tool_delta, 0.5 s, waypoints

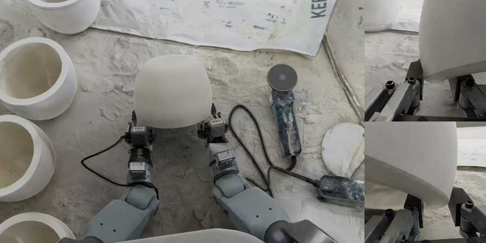R 65 1132 465, -23 14 96, 97 -1 23, 26. L -123 1125 443, -4 13 99, 100 1 4, 25. Camera 1201, 0 94 33, 100 0 0

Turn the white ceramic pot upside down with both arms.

R495498493500497500517 L490496491501496501518
